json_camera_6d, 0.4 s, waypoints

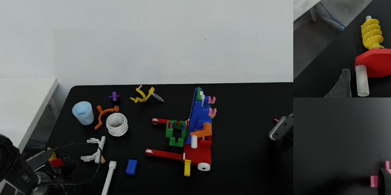R 502 107 683, 8 -20 98, 50 -84 -21, 11. L -299 230 585, -43 0 90, 80 -46 38, 75. Camera 635, -4 -68 -73
{"right": {"position": [0.502, 0.107, 0.683], "rotation": [-0.863, -0.504, -0.035, 0.500, -0.840, -0.211], "gripper": 0.011}, "left": {"position": [-0.299, 0.230, 0.585], "rotation": [-0.415, -0.889, -0.192, 0.803, -0.457, 0.382], "gripper": 0.075}}

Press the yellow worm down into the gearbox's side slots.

{"right": {"position": [0.501, 0.084, 0.657], "rotation": [-0.863, -0.503, -0.035, 0.499, -0.841, -0.209], "gripper": 0.000}, "left": {"position": [-0.299, 0.230, 0.585], "rotation": [-0.414, -0.889, -0.193, 0.803, -0.457, 0.382], "gripper": 0.076}}
